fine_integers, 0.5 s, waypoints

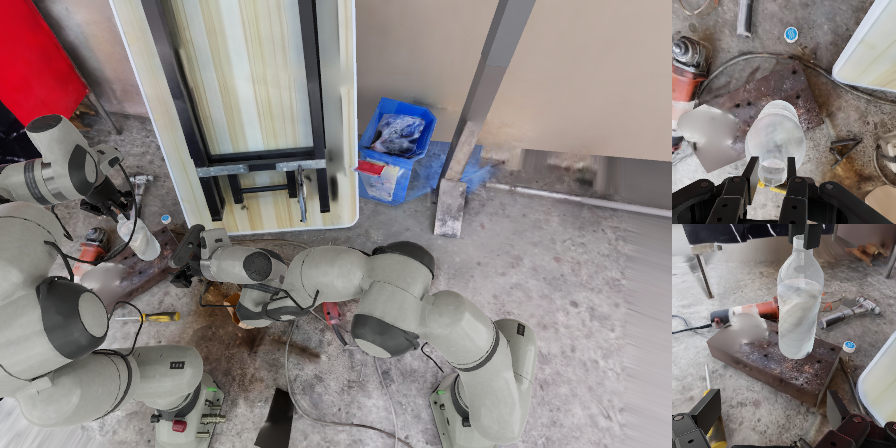R 322 411 233, 32 77 -55, 93 -38 0, 88. L 420 570 310, 0 1 -100, 24 -97 -1, 27. Camera -159 -46 1240, 51 2 -86, 1 -100 -1
32162,41148,23292,-19711,-13294,-10664,8817,42041,57025,30985,-31081,-3787,47,2704

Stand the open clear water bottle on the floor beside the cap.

26742,27748,25389,-21361,-14399,-8674,8820,54569,63444,30166,-29065,-11921,42,5
